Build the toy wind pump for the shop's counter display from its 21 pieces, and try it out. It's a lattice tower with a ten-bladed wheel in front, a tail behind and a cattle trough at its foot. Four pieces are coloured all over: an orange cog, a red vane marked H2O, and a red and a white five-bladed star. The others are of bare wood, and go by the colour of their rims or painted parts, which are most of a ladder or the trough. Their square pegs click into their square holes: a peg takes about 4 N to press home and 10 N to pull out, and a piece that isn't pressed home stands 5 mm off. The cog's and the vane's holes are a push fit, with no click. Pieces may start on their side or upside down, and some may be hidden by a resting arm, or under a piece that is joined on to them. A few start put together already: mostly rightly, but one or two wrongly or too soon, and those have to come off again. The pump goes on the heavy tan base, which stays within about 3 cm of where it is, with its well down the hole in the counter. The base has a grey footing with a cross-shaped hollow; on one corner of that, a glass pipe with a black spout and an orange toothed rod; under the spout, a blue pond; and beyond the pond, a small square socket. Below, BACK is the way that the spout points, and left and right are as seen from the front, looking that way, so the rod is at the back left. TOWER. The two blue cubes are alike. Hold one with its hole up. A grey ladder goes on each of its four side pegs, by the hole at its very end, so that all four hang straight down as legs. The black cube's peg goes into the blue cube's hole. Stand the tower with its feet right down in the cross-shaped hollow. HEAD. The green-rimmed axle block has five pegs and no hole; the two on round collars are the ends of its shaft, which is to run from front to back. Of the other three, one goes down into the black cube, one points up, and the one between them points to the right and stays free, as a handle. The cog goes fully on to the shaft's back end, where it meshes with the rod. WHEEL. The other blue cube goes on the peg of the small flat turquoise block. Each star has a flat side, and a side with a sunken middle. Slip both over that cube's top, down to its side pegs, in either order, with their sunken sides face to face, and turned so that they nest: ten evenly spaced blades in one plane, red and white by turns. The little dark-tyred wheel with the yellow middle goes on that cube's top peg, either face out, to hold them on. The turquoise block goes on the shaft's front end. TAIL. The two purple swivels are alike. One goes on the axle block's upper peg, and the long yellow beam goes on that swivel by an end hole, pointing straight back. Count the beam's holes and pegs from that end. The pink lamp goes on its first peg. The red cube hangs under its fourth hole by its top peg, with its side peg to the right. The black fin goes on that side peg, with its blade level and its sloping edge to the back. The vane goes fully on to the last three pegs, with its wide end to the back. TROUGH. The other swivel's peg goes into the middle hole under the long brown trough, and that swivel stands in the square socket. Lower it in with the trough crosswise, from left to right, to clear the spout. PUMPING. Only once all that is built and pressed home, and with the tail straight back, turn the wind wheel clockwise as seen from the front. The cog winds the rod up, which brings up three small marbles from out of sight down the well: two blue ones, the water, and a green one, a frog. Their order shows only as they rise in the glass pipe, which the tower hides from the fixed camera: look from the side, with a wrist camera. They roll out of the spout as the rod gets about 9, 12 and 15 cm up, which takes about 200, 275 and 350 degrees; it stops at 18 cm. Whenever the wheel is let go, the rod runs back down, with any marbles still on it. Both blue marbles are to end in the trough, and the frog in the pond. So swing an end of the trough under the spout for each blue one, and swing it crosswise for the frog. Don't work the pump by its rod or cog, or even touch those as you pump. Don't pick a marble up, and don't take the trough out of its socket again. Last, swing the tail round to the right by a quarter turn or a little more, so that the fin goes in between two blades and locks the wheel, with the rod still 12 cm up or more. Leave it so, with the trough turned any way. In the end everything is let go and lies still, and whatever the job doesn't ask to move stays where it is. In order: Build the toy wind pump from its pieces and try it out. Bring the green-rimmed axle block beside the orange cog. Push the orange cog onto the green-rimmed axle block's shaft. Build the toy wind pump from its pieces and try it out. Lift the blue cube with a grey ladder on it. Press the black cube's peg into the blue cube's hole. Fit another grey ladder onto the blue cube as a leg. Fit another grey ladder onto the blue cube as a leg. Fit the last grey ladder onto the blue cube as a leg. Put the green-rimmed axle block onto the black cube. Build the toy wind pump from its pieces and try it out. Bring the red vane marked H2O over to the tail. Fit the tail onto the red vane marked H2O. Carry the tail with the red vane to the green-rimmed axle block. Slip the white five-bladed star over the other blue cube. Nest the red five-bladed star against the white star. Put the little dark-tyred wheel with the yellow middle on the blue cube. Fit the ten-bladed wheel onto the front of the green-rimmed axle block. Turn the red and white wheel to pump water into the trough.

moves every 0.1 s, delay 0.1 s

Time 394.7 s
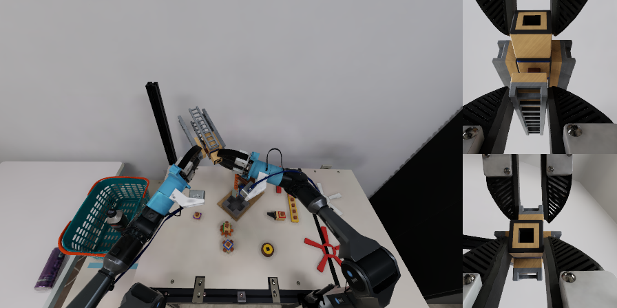C546 R493605351405486528504405468031 L480606353552478583496596528031

L502506502
L502506502
L502506502
L501506502
L502506502
L501505502
L501505501
L501505501
L501505501
L501505502
L501505502
L501505502
L501504501
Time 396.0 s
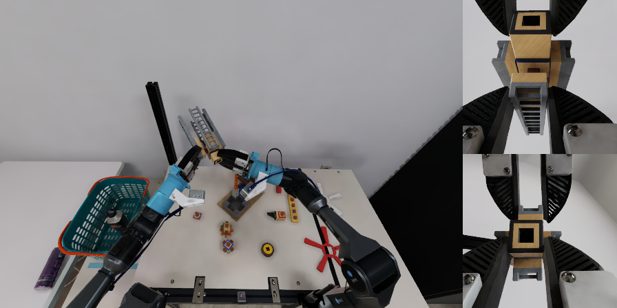C546 R493605351405486528504405468031 L480606353552479583496596528031

L501504501
L501504501
L501505502
L501505502
L501504501
L501504501
L501504501
L501505501
L501505502
L500505501
L499505501
L498506501
L497506502
L499506500
L501506498
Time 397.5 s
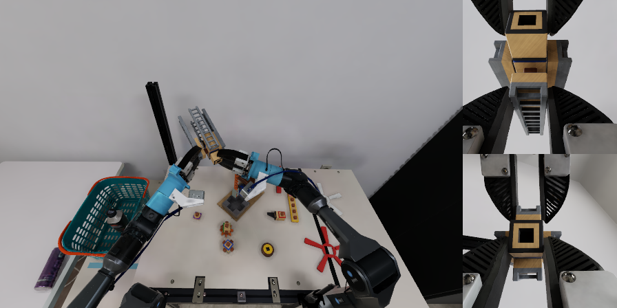C546 R493605350405486528504406468031 L480607354553480583495596527031

L499505500
L498504502
L499505500
L500505498
L500505499
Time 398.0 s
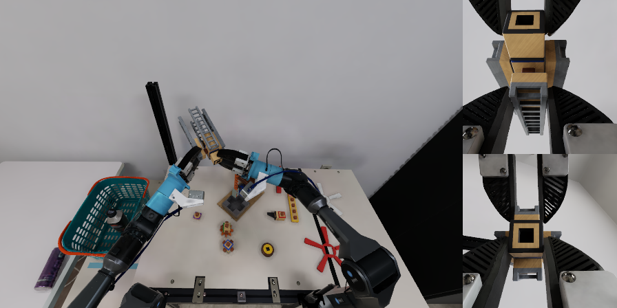C546 R493605350405486528504406468031 L480607354552480583495596527031

L499505501
L499504500
L499502500
L500502500
L501501501
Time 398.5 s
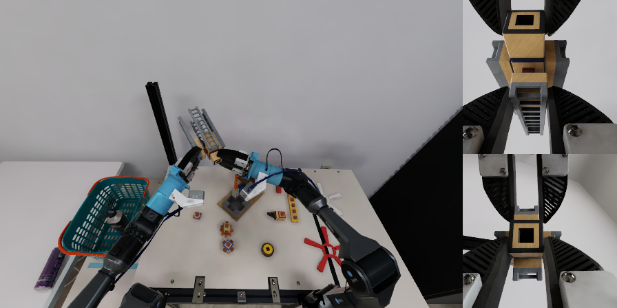C546 R493605350405486528504406468031 L480607354552480583495596527031

hold
hold
hold
hold
hold
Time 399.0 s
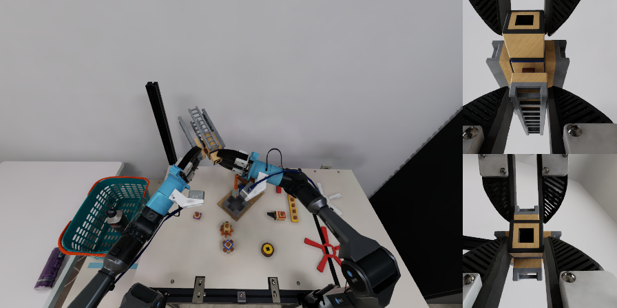C546 R493605350405486528504406468031 L480607354552480583495596527031

hold
L497501498
L495501496
L492501496
L492500495
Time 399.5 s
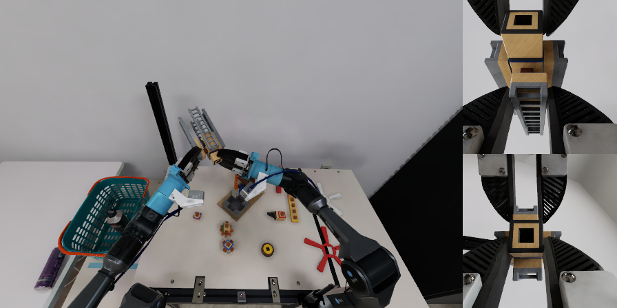C546 R493605350405486528505406468031 L479608354553481583494596526031

L492500494
R501501503 L491499492
R501501504 L492498493
R502501505 L495496492
R503502506 L497494492500502499490
